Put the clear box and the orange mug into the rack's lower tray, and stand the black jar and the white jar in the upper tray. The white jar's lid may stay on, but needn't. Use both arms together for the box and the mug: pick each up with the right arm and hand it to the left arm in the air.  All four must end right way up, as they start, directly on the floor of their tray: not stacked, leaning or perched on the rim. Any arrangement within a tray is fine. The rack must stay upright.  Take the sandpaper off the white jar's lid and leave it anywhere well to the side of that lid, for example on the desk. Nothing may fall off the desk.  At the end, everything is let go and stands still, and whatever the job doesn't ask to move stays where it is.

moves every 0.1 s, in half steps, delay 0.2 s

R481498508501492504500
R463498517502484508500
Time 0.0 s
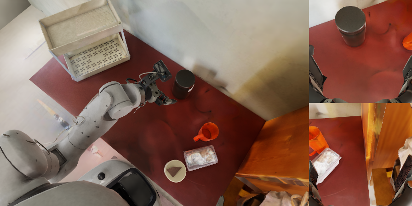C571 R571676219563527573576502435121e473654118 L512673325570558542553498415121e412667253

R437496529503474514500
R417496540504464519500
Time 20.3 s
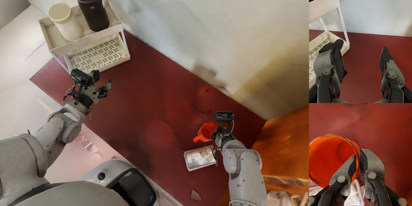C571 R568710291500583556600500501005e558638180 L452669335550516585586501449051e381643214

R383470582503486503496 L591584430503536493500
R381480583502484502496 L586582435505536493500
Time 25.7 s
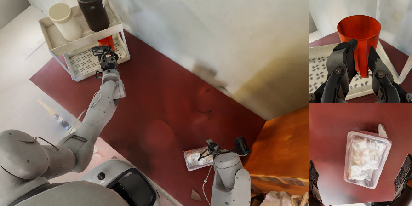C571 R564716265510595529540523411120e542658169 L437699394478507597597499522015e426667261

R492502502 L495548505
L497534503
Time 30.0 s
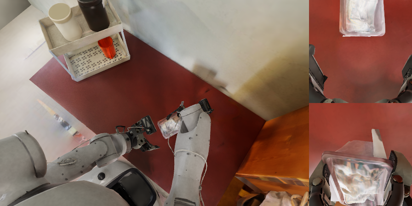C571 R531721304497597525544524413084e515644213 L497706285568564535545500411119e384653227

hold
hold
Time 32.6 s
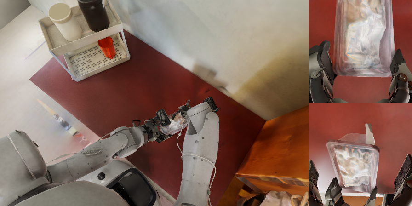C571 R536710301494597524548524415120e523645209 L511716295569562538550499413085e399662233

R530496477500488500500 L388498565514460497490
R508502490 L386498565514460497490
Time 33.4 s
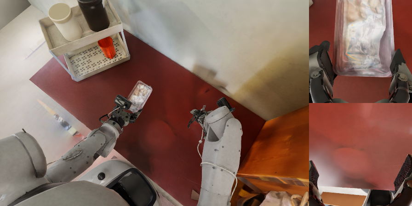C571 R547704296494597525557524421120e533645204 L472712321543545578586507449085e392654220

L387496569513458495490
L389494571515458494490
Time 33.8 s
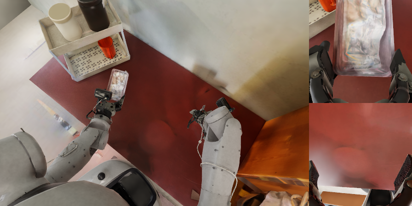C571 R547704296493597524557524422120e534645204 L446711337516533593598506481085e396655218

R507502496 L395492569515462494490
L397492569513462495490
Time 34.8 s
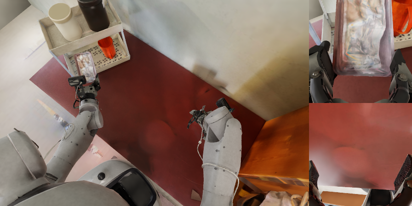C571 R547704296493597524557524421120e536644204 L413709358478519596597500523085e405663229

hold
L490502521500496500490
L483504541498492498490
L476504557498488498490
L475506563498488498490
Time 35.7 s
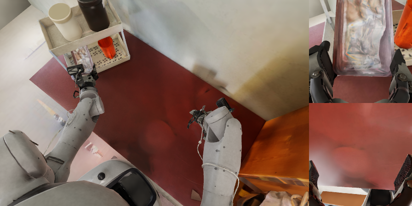C571 R547704296493597524557524422120e536644204 L407712373468523592595500533085e408666243

Re512490499 L487540534480498492490
R506500499 L490538527477500491490
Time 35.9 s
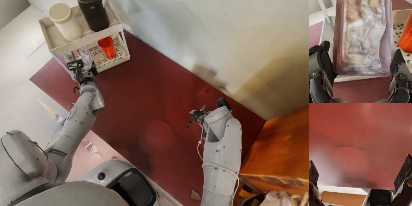C571 R546704296493597524557524421120e536644204 L405715378467527590594500535085e408667249

L493528516477500491490
L495520507475498491490
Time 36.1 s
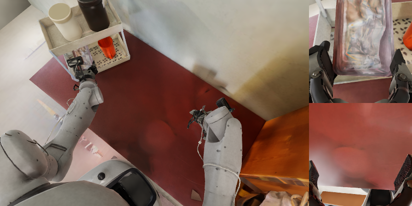C571 R547704296494597524557523422120e537643203 L404720381467536587594500535085e408667253

L499514504473498490490
L501510506475498489490
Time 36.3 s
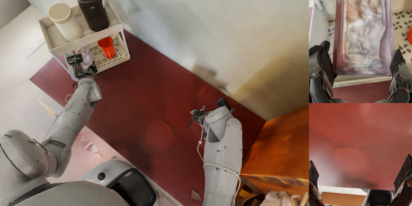C571 R547704296494597524557523422120e537643203 L403723382468545583593500536085e406666256

L501508506480498492490
L503508503482500494490
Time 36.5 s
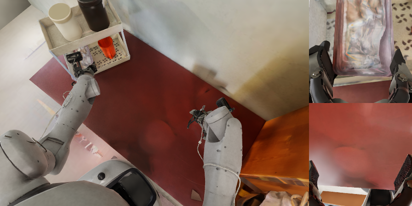C571 R546704296493597524557524422120e537643203 L402725382469554578593501537085e405665258

L502504502491500496526
L502500500498500498526
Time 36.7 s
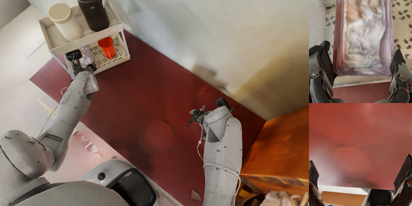C571 R547704296493597524557524422120e537643203 L402726382470561574593501537085e404665261

L510488481511500504522
Re510492500 L515476466520500508506
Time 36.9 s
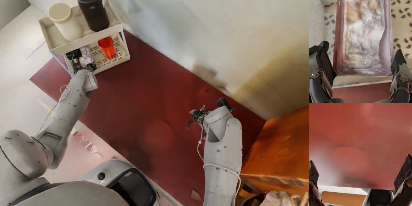C571 R547704296493597524557524422120e537643203 L402726383471563572593501537096e403665262

Re510490500 L532476423525500509500
R506500499 L540466396527500510500
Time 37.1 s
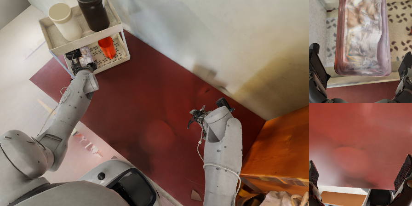C571 R547704296493597524557524422120e537643203 L403723383469559575593501537109e404665260

L541478400518502508500
R496500501 L528484424513502505500
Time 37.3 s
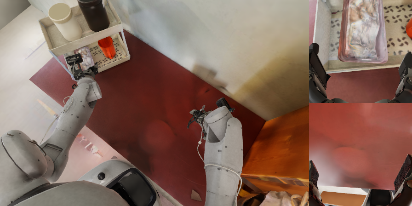C571 R547704296493597524557524422120e538642203 L405720377467550580593501538110e405666252

R496500501 L513492460507500503500e520496454
L506504482e518500479
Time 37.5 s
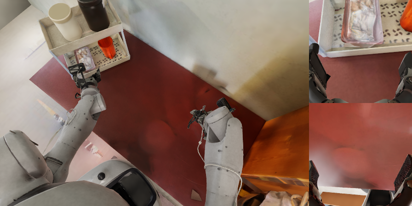C571 R547704296494597524557523421120e538642203 L410716365466541585593501537110e407666240

L501502496
hold
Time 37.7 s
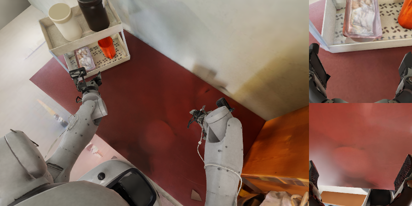C571 R547704296493597524557524422120e538642203 L411716362465539585593501537110e408665236

hold
hold
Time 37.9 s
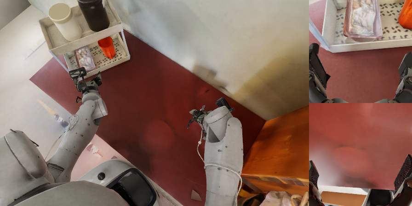C571 R547704296493597524557524422120e539642203 L411715362465539585593501537110e409665236

hold
hold
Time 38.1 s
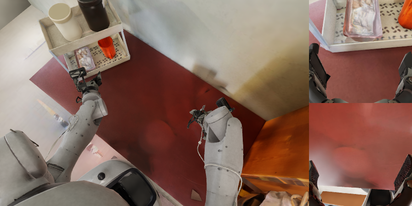C571 R547704296493597524557524422120e539642203 L411715362465539585593501537110e409665236

hold
hold
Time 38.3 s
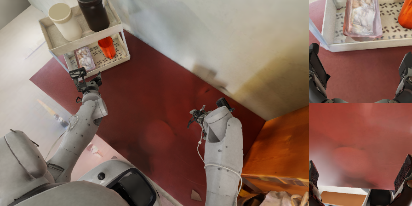C571 R547704296493597524557524422120e539642203 L411716362465539585593501537110e409665235

hold
hold
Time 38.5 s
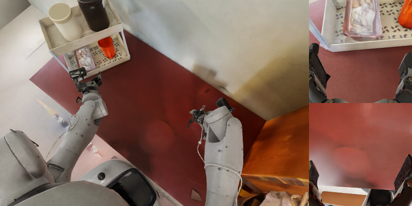C571 R547704296493597524557524422120e539642203 L411716362465539585593501537110e409665235

hold
hold
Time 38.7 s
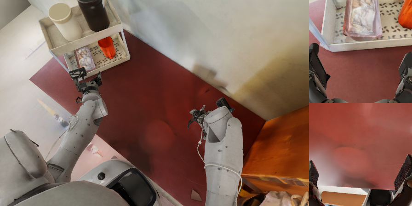C571 R547704296493597524557524422120e539642203 L411716362465539585593501537110e409665235

hold
hold
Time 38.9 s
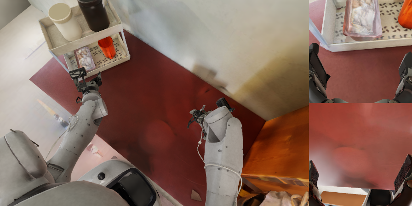C571 R547704296493597524557524422120e539642203 L411716362465539585593501537110e409665235

hold
hold
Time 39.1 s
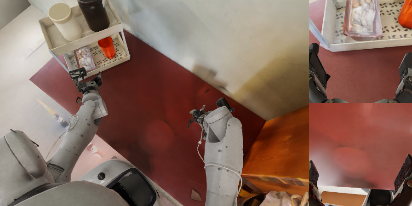C571 R547704296493597524557524422120e539642203 L411716362465539585593501537110e409665235

done
